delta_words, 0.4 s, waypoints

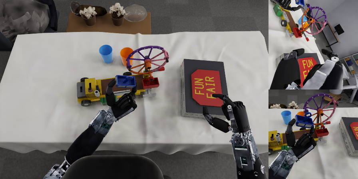R 257 571 214, -60 22 77, 37 -77 52, 45, tips 28 7 146, 17 74 142, 2 26 75, -14 30 76, -32 34 79. L -34 581 293, 20 -74 64, 91 38 15, 69, tips -16 3 143, -7 93 137, 6 33 70, 22 35 69, 39 39 69. Camera 772, 0 91 42, 100 0 0

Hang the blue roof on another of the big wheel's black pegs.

R open 5t500501500i500500500m500500500 L right 6 down 12 away 10 tipnear 3 ccw 1 tipright 4 close 46t500500500i500500500
